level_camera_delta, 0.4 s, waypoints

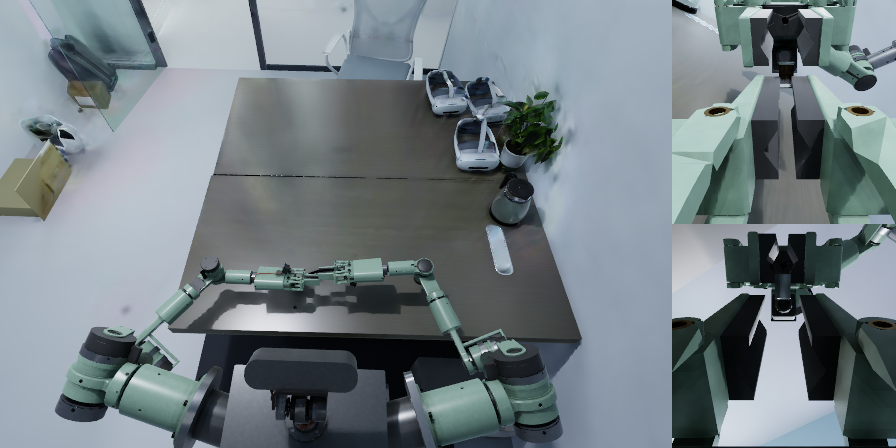R -34 1110 554, -99 10 -2, -3 -50 -87, 16. L -60 1134 541, 100 0 -4, -3 -50 -87, 6. Camera 1249, 1 83 56, 100 -1 0

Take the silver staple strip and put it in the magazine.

R500501500500500500501 L500500500500500500496
